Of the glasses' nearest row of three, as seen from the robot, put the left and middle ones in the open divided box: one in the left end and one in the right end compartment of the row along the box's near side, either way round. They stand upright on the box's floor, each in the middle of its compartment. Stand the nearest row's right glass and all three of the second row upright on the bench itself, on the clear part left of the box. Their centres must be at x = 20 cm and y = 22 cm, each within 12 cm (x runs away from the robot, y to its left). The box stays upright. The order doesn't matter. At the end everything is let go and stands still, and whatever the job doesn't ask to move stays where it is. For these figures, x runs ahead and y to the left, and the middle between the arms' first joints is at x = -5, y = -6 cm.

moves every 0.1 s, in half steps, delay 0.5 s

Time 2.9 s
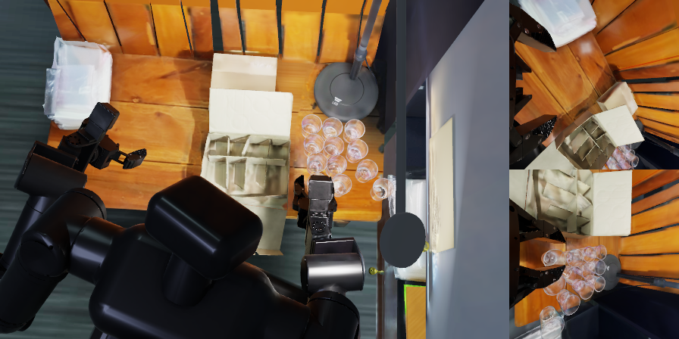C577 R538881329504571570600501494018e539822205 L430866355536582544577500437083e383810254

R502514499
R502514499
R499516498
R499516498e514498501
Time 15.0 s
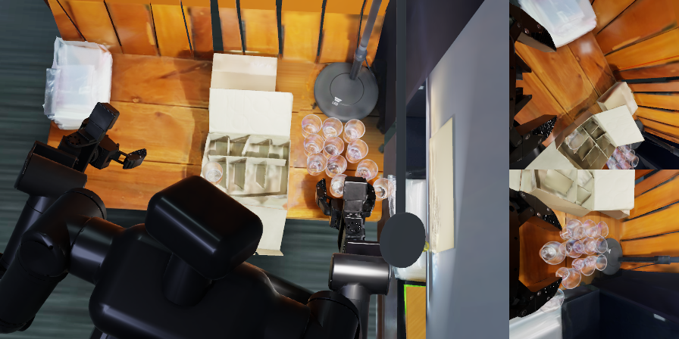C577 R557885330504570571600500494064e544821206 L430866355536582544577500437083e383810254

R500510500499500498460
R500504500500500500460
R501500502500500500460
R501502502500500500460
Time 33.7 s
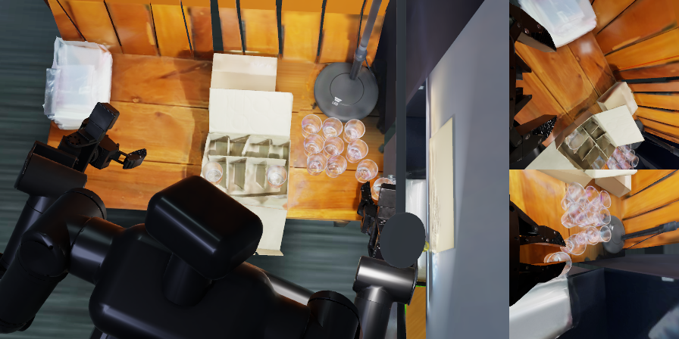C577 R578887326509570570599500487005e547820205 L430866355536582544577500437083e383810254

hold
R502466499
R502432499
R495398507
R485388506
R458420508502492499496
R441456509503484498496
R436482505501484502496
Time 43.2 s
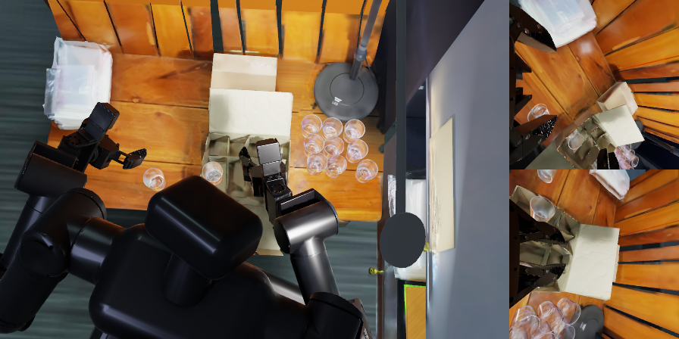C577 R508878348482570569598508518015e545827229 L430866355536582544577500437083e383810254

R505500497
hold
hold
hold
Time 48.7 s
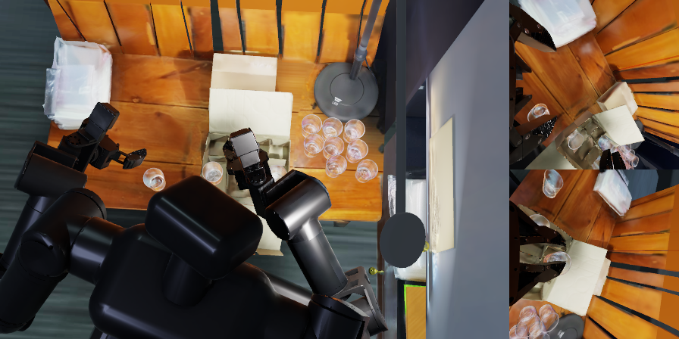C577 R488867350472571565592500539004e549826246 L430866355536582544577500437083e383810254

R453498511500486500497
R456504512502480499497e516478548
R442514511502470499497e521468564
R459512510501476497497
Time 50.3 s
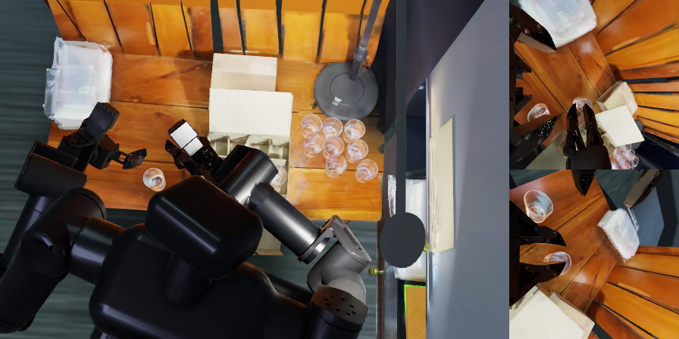C577 R453884356453571552575501566004e543820269 L430866355536582544577500437083e383810254

hold
hold
hold
hold
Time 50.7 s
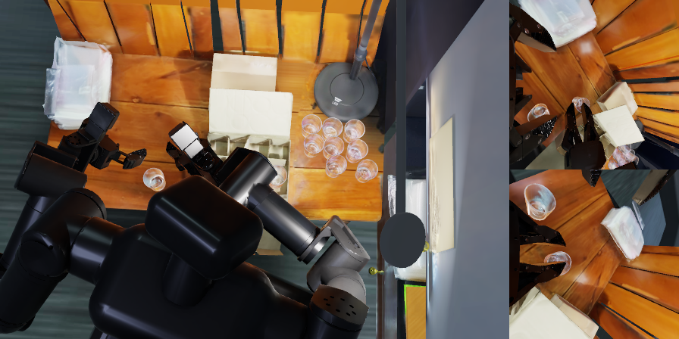C577 R453887356453571553575500566008e542820270 L430866355536582544577500437083e383810254

R500480500
R500462500
R500446504503500501540
R504446507503500501540e518488515
R503466505501500502540e515488514
R504486507502500499522
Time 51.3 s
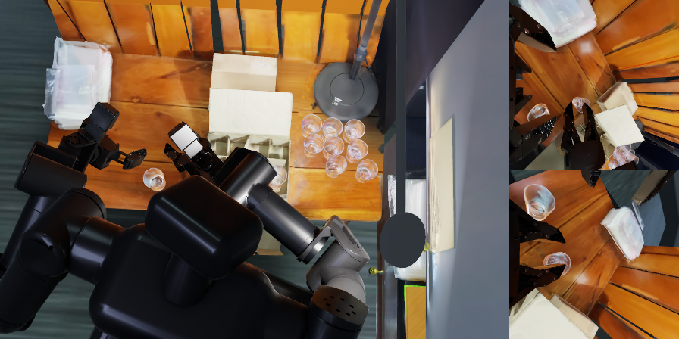C577 R453887356453571552575501566015e542820270 L430866355536582544577500437083e383810254

R503498501500500500511
hold
hold
hold
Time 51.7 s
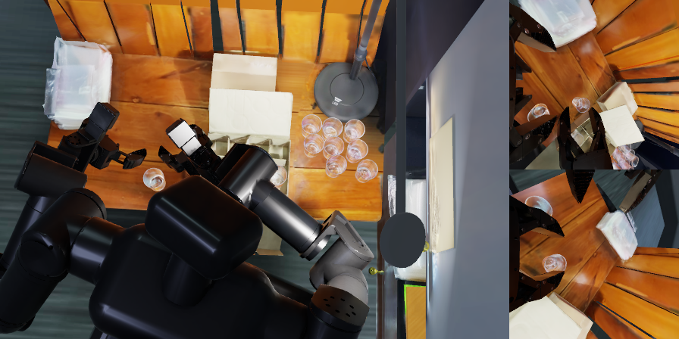C577 R453878356452571553575501566053e544819271 L430866355536582544577500437083e383810254

hold
hold
hold
hold
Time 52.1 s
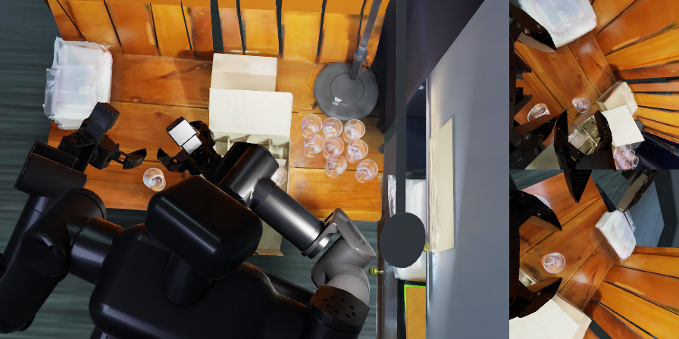C577 R453878356453571552575501566064e545819272 L430866355536582544577500437083e383810254

R504498502e498502497
R514492508500508504500e500508484
R531486514499518510500e502516467
R554482522497524515500e503522450
R583482528497532515500e504526435
R616490525497538515500e505528421
R648502516497544511500e505526409
R679514503497546506500e506520402
R700522486497548502500e505514398
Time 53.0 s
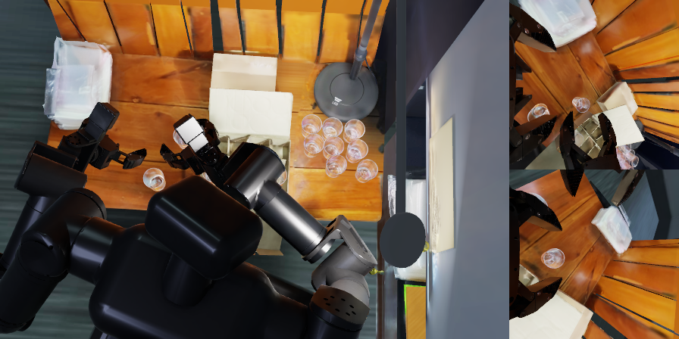C577 R457875359453568556579505561064e545821267 L430866355536582544577500437083e383810254

R713528465494548497500e506508395
R715530445493544492500e505500400
R706526432495540487500e505494405
R684522423494534485500e506490414
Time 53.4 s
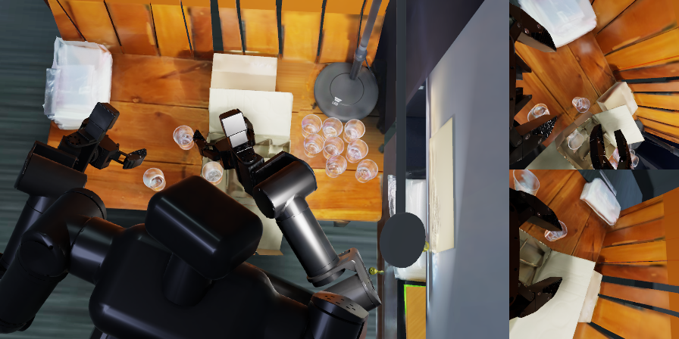C577 R482873364464565567592513537064e546825252 L430866355536582544577500437083e383810254

R651514426495528487500e503488429
R615506438496520489500e502488448
R568504461496512493500e501492469
R525502483e500498488
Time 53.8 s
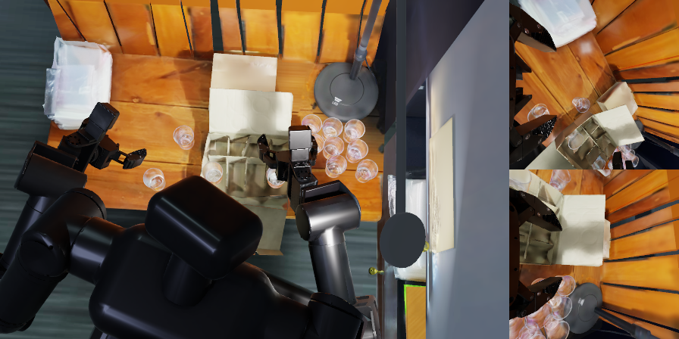C577 R525878356489568573599510506064e548826232 L430866355536582544577500437083e383810254

R506502494
R501502497
R501502497
R501502497
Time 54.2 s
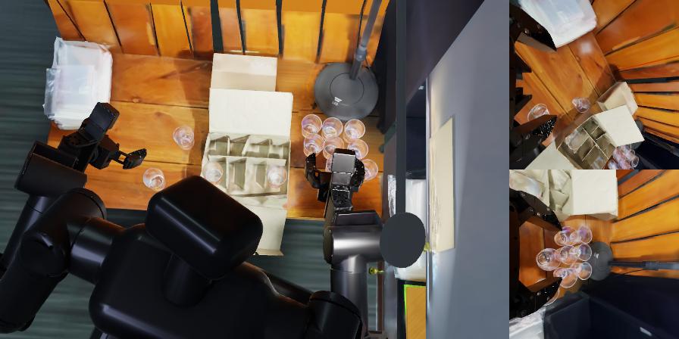C577 R553880344508570571599501488064e549824219 L430866355536582544577500437083e383810254

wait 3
R499508498
R499512498
R499518498
R499514498
R499514498
R499516498
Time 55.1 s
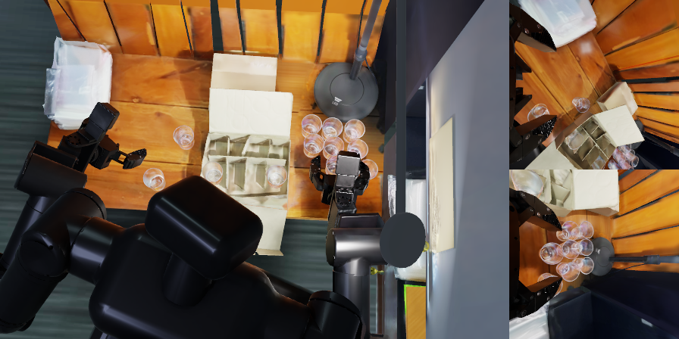C577 R555880343509571570599500487064e549824218 L430866355536582544577500437083e383810254

R499518498
R499514498
R499514498
R497516499
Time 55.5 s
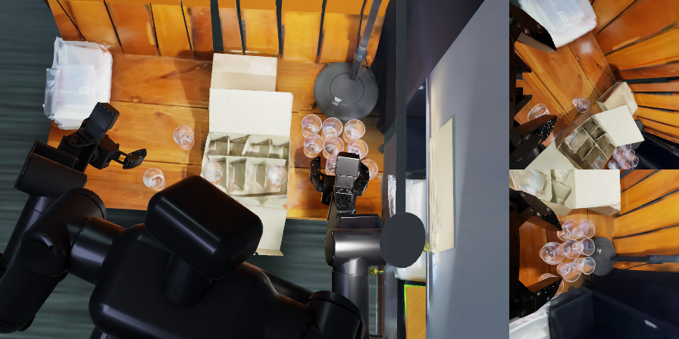C577 R555883343509571570599500487064e549824218 L430866355536582544577500437083e383810254

R497518499
R497514499e511496498
R499512498e512496500
R502514499
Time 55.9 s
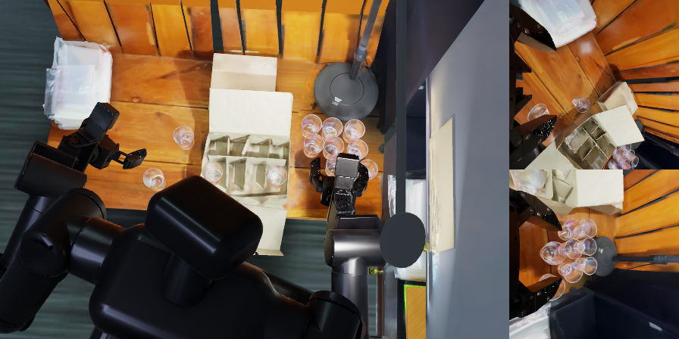C577 R555885343509571570599500487064e549824218 L430866355536582544577500437083e383810254

R500516500
R500512500
R498506501500500500460
R498502501500500500460
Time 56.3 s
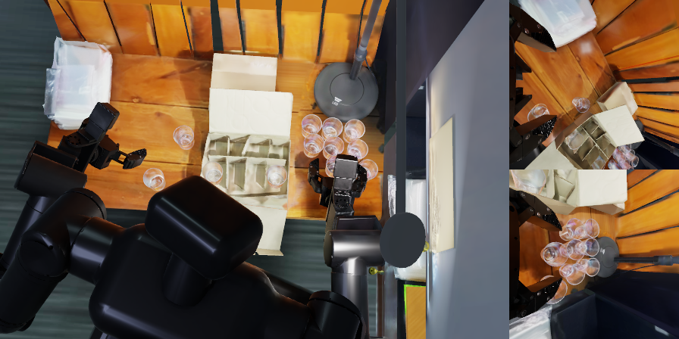C577 R554887342509571570599501487064e549824218 L430866355536582544577500437083e383810254

R498502501500500500460
R498502501500500500460
R498502501500500500460
R498502501500500500460
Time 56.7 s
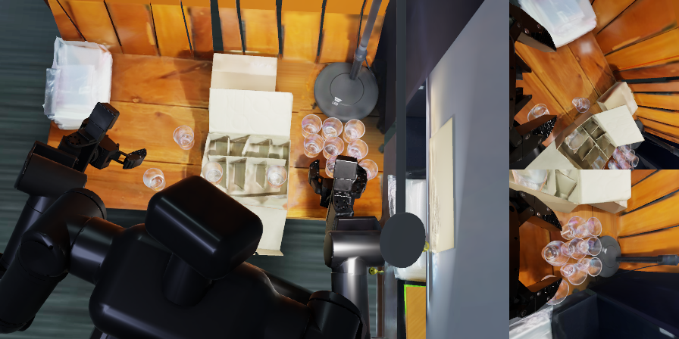C577 R555890342509571570599500487061e550824218 L430866355536582544577500437083e383810254

hold
hold
hold
hold
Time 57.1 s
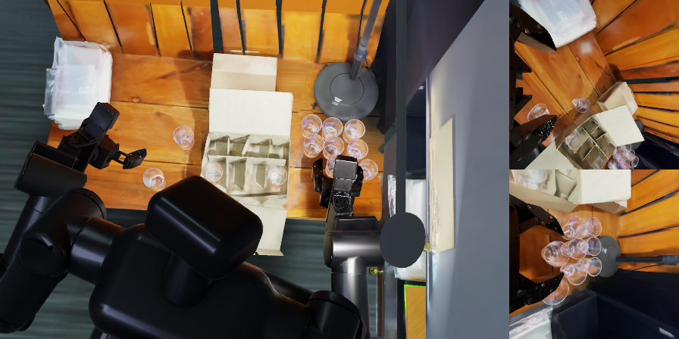C577 R555890342509571570599500487048e550824218 L430866355536582544577500437083e383810254

R499466498
R499430498
R497392506
R494378510
R465416511504490500490
R443458512504482500490
R430488503500480500490
R427488505503480501490
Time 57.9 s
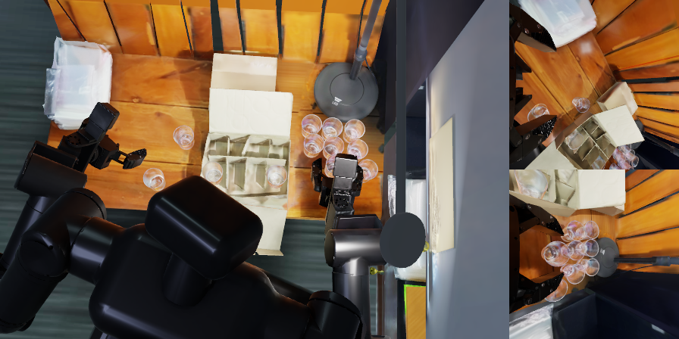C577 R554882341509572569599500487048e550824218 L430866355536582544577500437083e383810254

R427490505503482501490
R424494505502482499490
R449492504502488499490e510498510
R449492504503486501490e511498512
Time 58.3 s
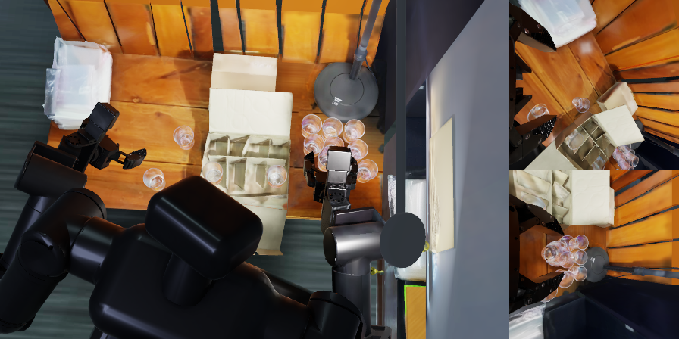C577 R546870342504572570600500494048e550824221 L430866355536582544577500437083e383810254

R443494505502484499490
R424496505500482500490
R449494504500488500490
R450494506503488501490
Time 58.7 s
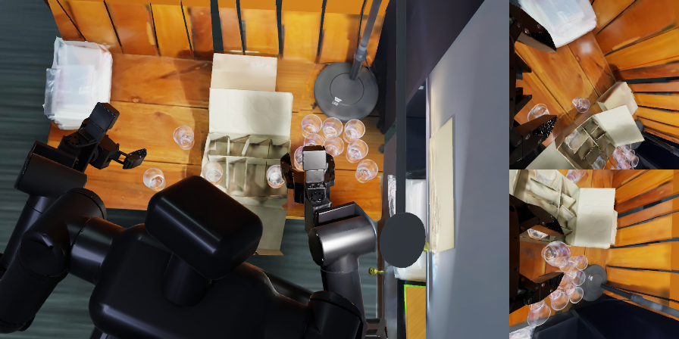C577 R531869343495571570600501506048e550825222 L430866355536582544577500437083e383810254

R439496506502484499490
R422498501500480500490
R451496503501488502490
R451496503501488502490
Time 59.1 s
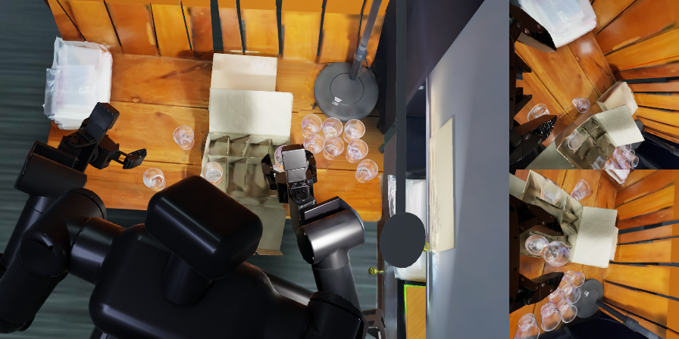C577 R520869343488571569599501517048e551825226 L430866355536582544577500437083e383810254

R438496504500484500490e505500532
R420494505500480500490e502500540
R452496505502488499490
R452498505502488499490
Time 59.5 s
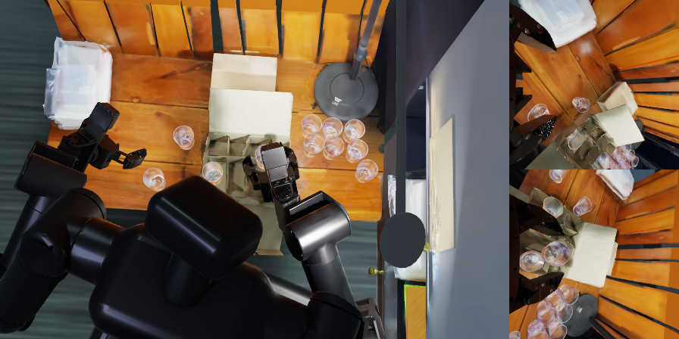C577 R507869343480571568596501528048e551826231 L430866355536582544577500437083e383810254

R439498503502484499490
R423494503501482502490
R451496503501488502490
R451500503500486500490e505496536
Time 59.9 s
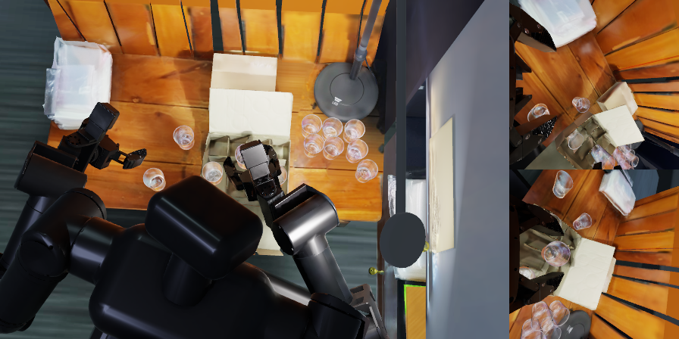C577 R495869344474571565593501537048e550826236 L430866355536582544577500437083e383810254

R440502505500482500490e505494548
R427498505502478499490
R454498504502486499490
R454506501500482500490
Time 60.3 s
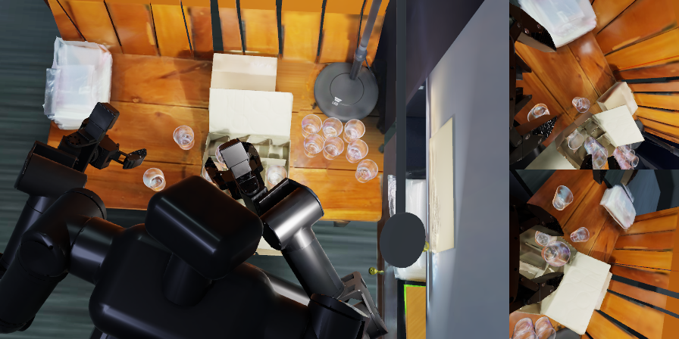C577 R484868344467571563589501546048e549826242 L430866355536582544577500437083e383810254

R444516503500474500490
R452508505503480501490
R462524506502492499490
R458544503e481500515
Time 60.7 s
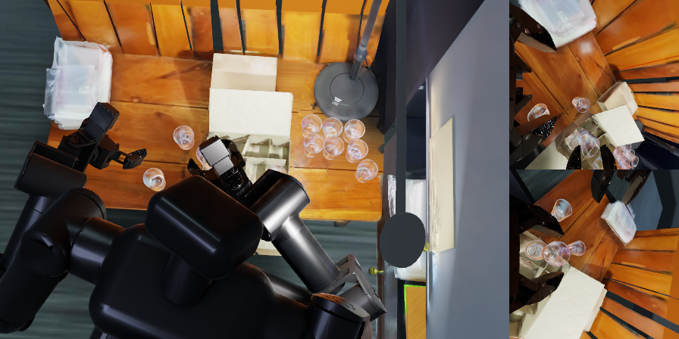C577 R472869344460571558583501556048e548825250 L430866355536582544577500437083e383810254

R448554498
R471534498
R487540498
R493554504
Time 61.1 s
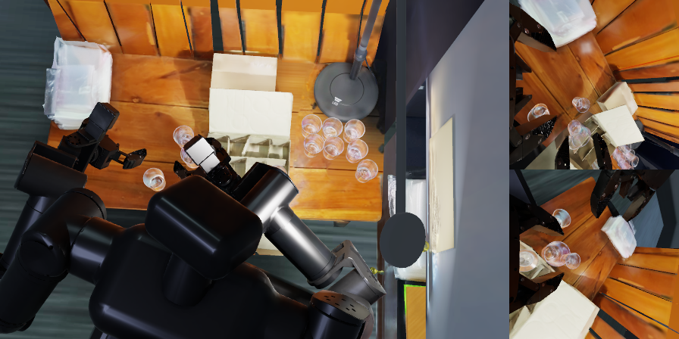C577 R463872345453571553575500566048e548824256 L430866355536582544577500437083e383810254

R495548496
R497528495
R496516500e507496508
R497510499501500502514e508496509
